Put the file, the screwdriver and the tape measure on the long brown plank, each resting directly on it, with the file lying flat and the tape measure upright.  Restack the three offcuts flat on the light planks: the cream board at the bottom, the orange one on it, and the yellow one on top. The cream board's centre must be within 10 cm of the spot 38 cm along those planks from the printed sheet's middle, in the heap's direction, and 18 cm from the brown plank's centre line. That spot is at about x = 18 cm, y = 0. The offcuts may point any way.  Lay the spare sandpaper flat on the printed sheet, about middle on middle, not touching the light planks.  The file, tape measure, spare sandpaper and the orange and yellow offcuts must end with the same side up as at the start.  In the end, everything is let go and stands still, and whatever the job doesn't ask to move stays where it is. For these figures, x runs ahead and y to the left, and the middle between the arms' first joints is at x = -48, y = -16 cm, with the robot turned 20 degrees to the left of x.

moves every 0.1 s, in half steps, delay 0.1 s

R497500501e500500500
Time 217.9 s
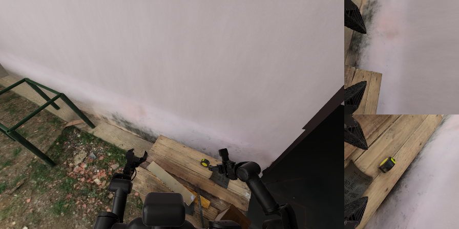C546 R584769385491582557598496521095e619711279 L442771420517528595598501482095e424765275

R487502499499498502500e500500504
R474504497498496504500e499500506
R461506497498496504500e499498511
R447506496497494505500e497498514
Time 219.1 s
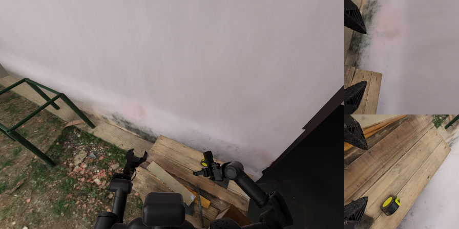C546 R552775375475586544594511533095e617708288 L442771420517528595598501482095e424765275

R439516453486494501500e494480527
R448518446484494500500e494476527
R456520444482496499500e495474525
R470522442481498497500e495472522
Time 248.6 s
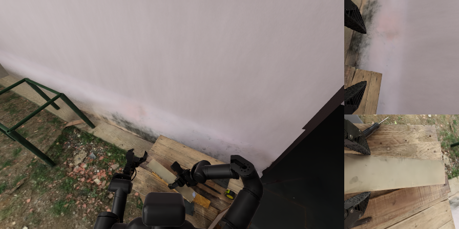C546 R504791362457586526563508578078e593679324 L442771420517528595598501482095e424765275

R525494555503500499490
R533498568
R535502569504500497490
R534508567
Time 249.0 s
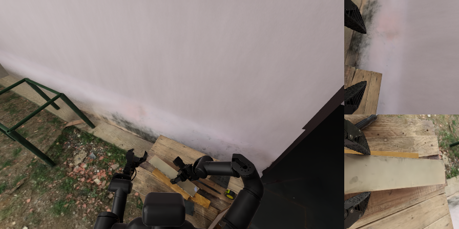C546 R508789372456586526562508578078e593678324 L442771420517528595598501482095e424765275

R534512567503500495490
R537514570
R523512545
R525514546504500497490
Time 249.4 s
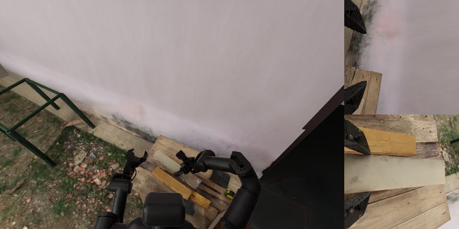C546 R514791384458586527562506578078e590678326 L442771420517528595598501482095e424765275

R527518554
R536518568504500497490
R526514544
R524516543
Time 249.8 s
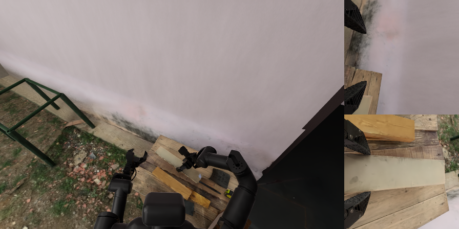C546 R519793395458586529561504579078e587681328 L442771420517528595598501482095e424765275

R527520554502498496490
R535522569
R523516545
R524520543
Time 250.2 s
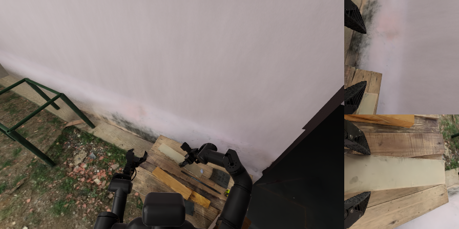C546 R523796405459586529560502580078e583684330 L442771420517528595598501482095e424765275

R527524554
R535528565502500496490
R524522543
R517528532
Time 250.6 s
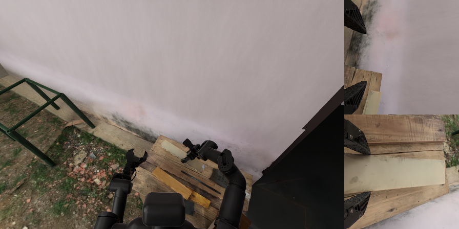C546 R528799416459586529560502580078e577690333 L442771420517528595598501482095e424765275

R516532529
R519532529502500496490
R515528522
R510522519
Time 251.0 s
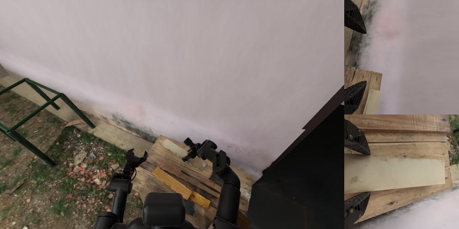C546 R531804421459586530560501580078e572696335 L442771420517528595598501482095e424765275

R507518516
R505518507
R505518503
R504520500
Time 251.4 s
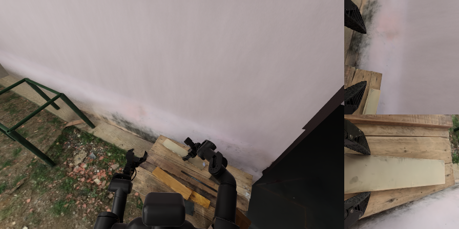C546 R532807424460586530560500580078e568701335 L442771420517528595598501482095e424765275

R504518502
R502516501
R503512499501500498515
R504508500501500498515
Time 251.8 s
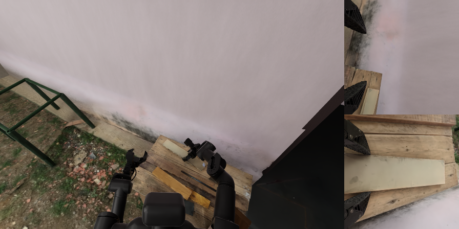C546 R532809424460586530560500580078e567704335 L442771420517528595598501482095e424765275

R504504502501500498514
R504504500500500500509
R504504497
R505506498
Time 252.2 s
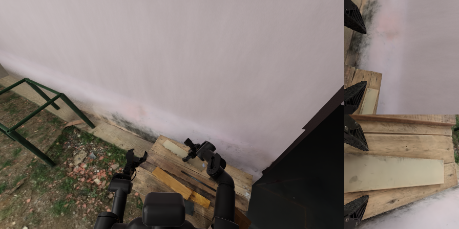C546 R532809424459586530560500580092e567704335 L442771420517528595598501482095e424765275

R504504500
hold
hold
hold
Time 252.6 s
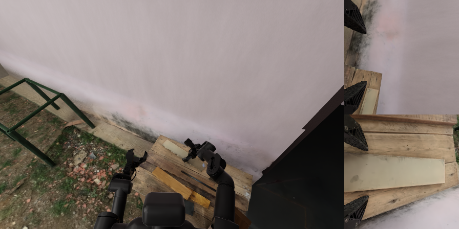C546 R532810424460586530560500580092e567704335 L442771420517528595598501482095e424765275

R504486497
R506470494
R506444476
R502426455
R492430443499500502492
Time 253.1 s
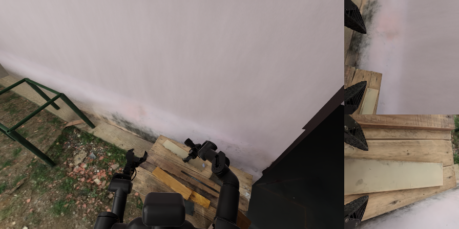C546 R533804420460587530560500580092e573696334 L442771420517528595598501482095e424765275

R484446443499500502492
R478460440498498504493
R486472460
R486476460
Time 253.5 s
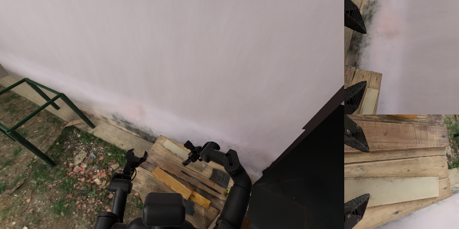C546 R530795408459587528559502581086e584684330 L442771420517528595598501482095e424765275

R480476445499502502500
R472472434
R483478461499500502500
R480480457498498504500
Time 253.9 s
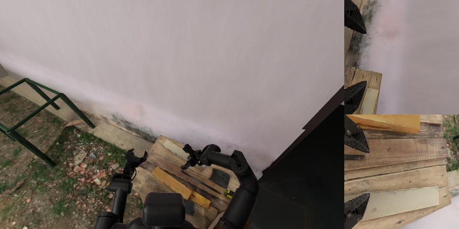C546 R526792397459587527559503580085e590680326 L442771420517528595598501482095e424765275

R477480446
R472478434498498504500
R480482457
R482484458
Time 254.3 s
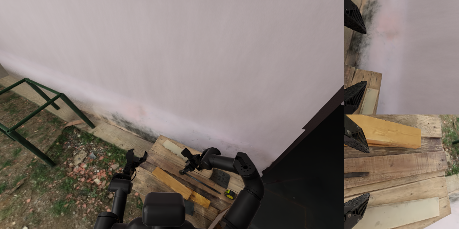C546 R522789386457587526558505581085e594677323 L442771420517528595598501482095e424765275

R478486444499500502500
R470484431
R480488457
R479494463499500502500
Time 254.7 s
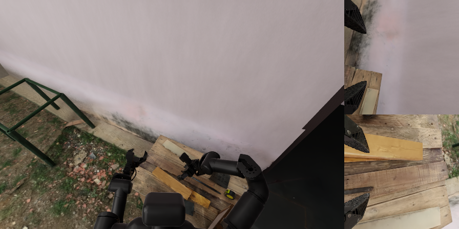C546 R518787376456587525558506581085e597676320 L442771420517528595598501482095e424765275

R481498464
R479500459
R483500468499500502500
R485500473
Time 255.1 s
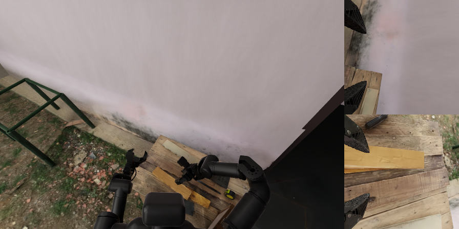C546 R515787368456587525558506581085e598676319 L442771420517528595598501482095e424765275

R488500480
R490502485
R491506488
R491508488
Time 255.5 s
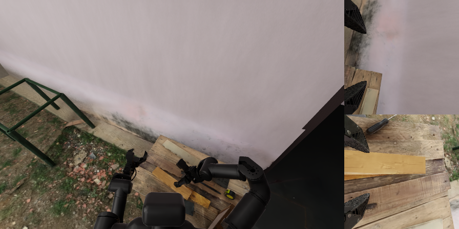C546 R513788365456586525558507581085e599677319 L442771420517528595598501482095e424765275

R491508488
R491506488
R493504492
R496502495
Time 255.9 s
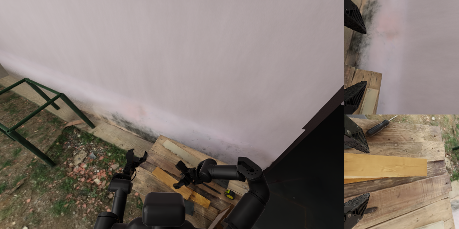C546 R512789363456586525559507581085e598678319 L442771420517528595598501482095e424765275

hold
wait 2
R489518491
R481534485
R486532483
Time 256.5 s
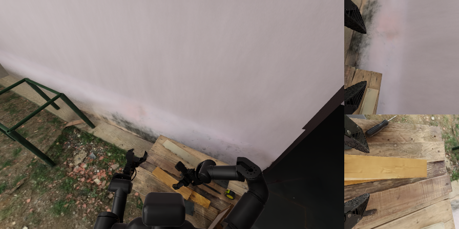C546 R510791362456586525559507581085e598679320 L442771420517528595598501482095e424765275

R490528492
R494528499
R495528497497500501500
R498520499
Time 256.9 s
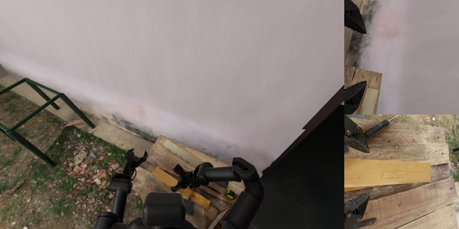C546 R507797360455586524558507581085e595683322 L442771420517528595598501482095e424765275

R499516502
R497516501
R498516499
R500516500
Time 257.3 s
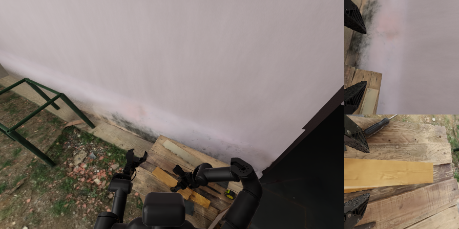C546 R506800360455586524558508581085e594685323 L442771420517528595598501482095e424765275

R501516503
R501514503
R502508501501500498460
R502506501501500498460
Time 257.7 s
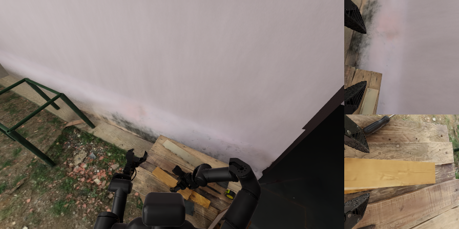C546 R506802360455586524558508581083e593686324 L442771420517528595598501482095e424765275

R502504501500500500460
R502502501500500500460
R503502499500500500460
R503502499500500500460
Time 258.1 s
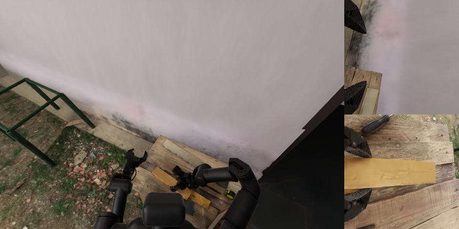C546 R506802361455586524558508581063e593687324 L442771420517528595598501482095e424765275

R503502499500500500460
R503486499
R503468499
R502454513
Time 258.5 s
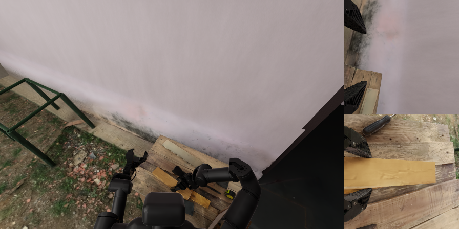C546 R507802360456587523558508581063e594686324 L442771420517528595598501482095e424765275

R502448529
R500462525
R496480516
R494490506
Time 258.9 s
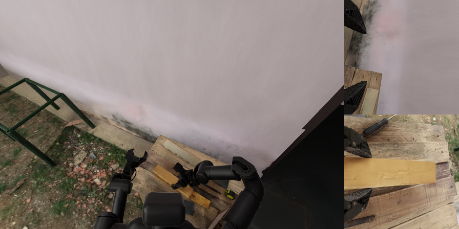C546 R508795362456587523558508581063e595682322 L442771420517528595598501482095e424765275

R494492506
R494492506
R494492506
R495494504
R496496503
R499496502
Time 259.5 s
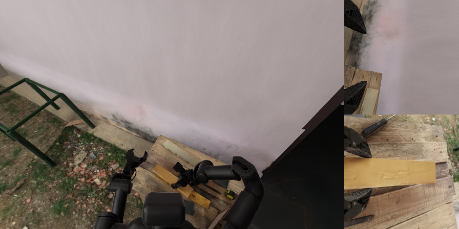C546 R508795363456586524558508581063e595681322 L442771420517528595598501482095e424765275

hold
hold
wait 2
R503496511
R508490523501502498490
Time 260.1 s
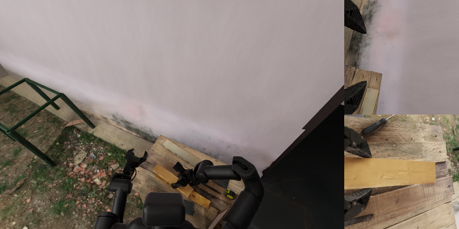C546 R507794363455586524558508581063e595681322 L442771420517528595598501482095e424765275

R522488551
R528488566
R528490566
R527494563504502497490
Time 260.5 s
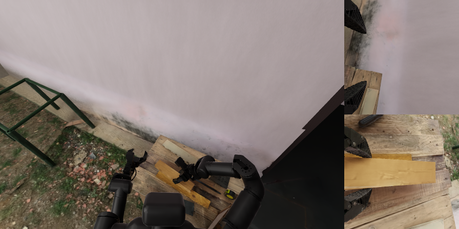C546 R511792372456586524559508580063e594680323 L442771420517528595598501482095e424765275

R530498567
R533500573505500496490
R521502546
R520504543
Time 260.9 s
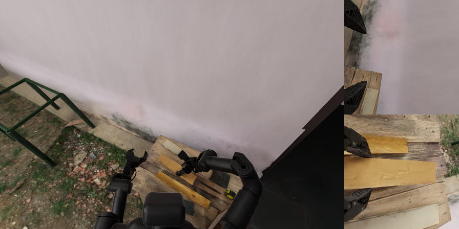C546 R516791385457586526559505580063e592679324 L442771420517528595598501482095e424765275

R525506555501500498490
R536506572505502496490
R521506541
R520508543
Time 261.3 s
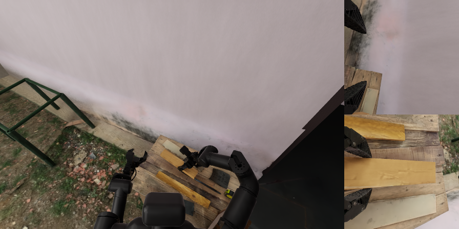C546 R521791395458586528559503580063e589680327 L442771420517528595598501482095e424765275

R525510555501500498490
R536512572505502496490
R522510542
R521514541
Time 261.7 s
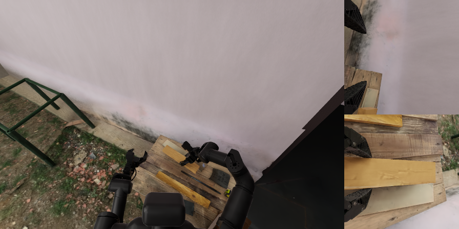C546 R524792405458586529559502580063e585682329 L442771420517528595598501482095e424765275

R526518553
R534518567
R523516540502502496490
R516522529
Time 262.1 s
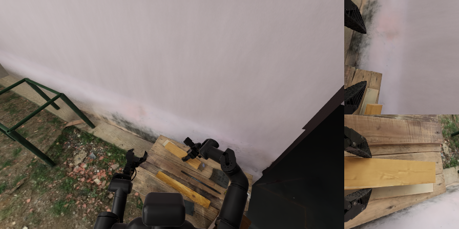C546 R529794416459586529560501580063e579687332 L442771420517528595598501482095e424765275

R514528528
R518528530
R513524521
R512520516
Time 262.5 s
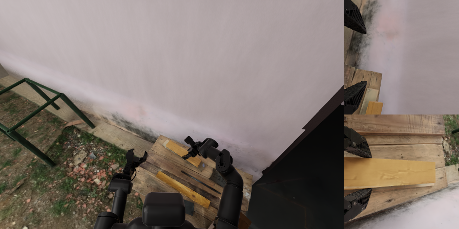C546 R532798421459586530560501580063e575692334 L442771420517528595598501482095e424765275

R509516512
R508516507
R505518503
R504520500
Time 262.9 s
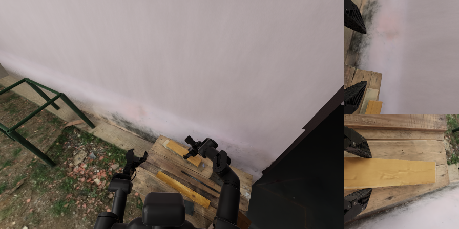C546 R532801423459586530560501580063e572696335 L442771420517528595598501482095e424765275

R504518500
R504514500
R504510500501500498518
R504508500501500498518
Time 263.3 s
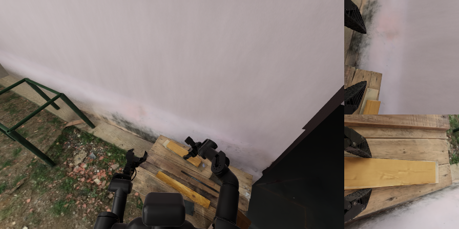C546 R533803424459586530560501580063e571698335 L442771420517528595598501482095e424765275

R504506500499500497516
R505506498499502497509
R504506497
R505506496
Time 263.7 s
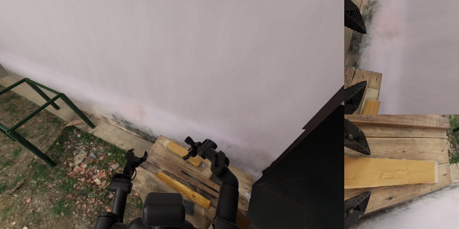C546 R532803424459586530560500580079e571698335 L442771420517528595598501482095e424765275

R505504498
R505504498
R503504499
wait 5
R504486497
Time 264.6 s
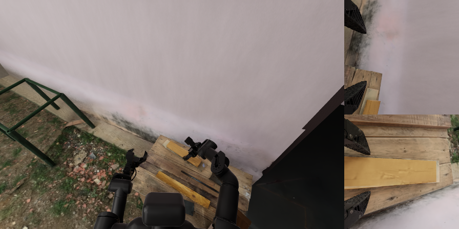C546 R533804424460586530560500580079e571698335 L442771420517528595598501482095e424765275

R505474496
R509450484
R511434472500498500500
R508442456
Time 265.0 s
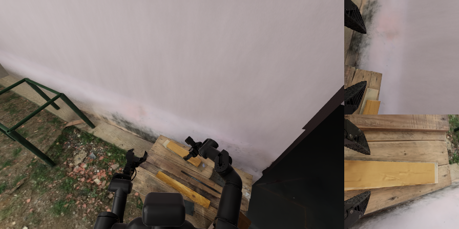C546 R534798421461587530560500580079e575692333 L442771420517528595598501482095e424765275

R504458443498498499500
R499470431
R496474434497496501500
R496482429
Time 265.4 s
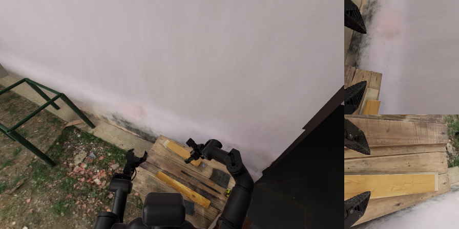C546 R534791409461588528559501581079e586682329 L442771420517528595598501482095e424765275

R497488427496496500500
R495490426495496502500
R491490429496496500500
R493494425
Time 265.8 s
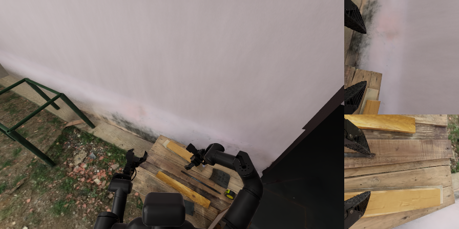C546 R534790394460589524557503582079e593678323 L442771420517528595598501482095e424765275

R490494428496496500500
R490496426495496502500
R491498429496496500500
R491502424
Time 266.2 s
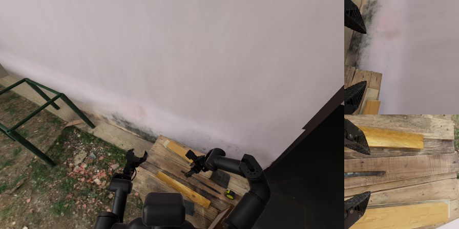C546 R532789380461590521555505583079e599675318 L442771420517528595598501482095e424765275

R489504425497496501500
R490504428
R494502458e509492489
R493506467497498501500e503494495
